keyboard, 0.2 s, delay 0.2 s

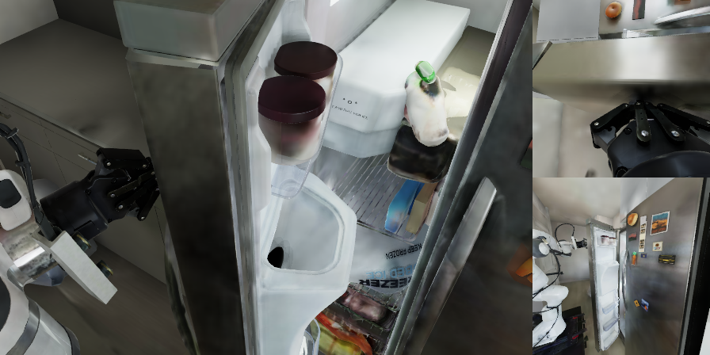R -127 393 460, 81 -19 56, 15 98 13, 0. Camera 905, 0 68 73, 100 0 0

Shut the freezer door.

> d29 s6 q2
